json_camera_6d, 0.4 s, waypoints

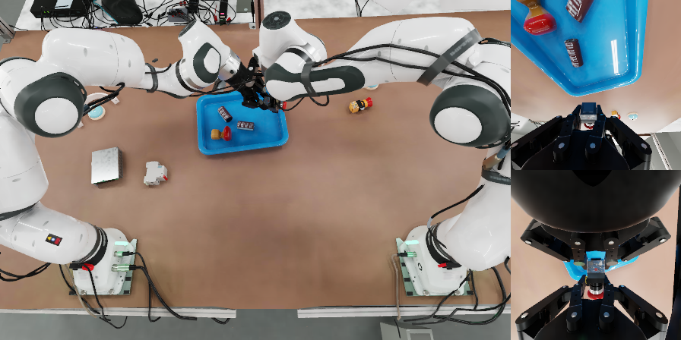R 73 -224 1051, 7 39 92, 24 -90 36, 39. L 35 -235 1059, 63 43 65, 25 -90 36, 37. Camera 1029, -6 -38 -92
{"right": {"position": [0.073, -0.224, 1.051], "rotation": [-0.968, -0.198, 0.151, 0.241, -0.901, 0.360], "gripper": 0.039}, "left": {"position": [0.035, -0.235, 1.059], "rotation": [-0.737, 0.066, 0.673, 0.246, -0.901, 0.358], "gripper": 0.037}}

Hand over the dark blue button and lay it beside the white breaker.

{"right": {"position": [0.073, -0.224, 1.051], "rotation": [-0.968, -0.198, 0.151, 0.241, -0.901, 0.360], "gripper": 0.000}, "left": {"position": [0.035, -0.235, 1.059], "rotation": [-0.738, 0.066, 0.672, 0.244, -0.901, 0.357], "gripper": 0.000}}
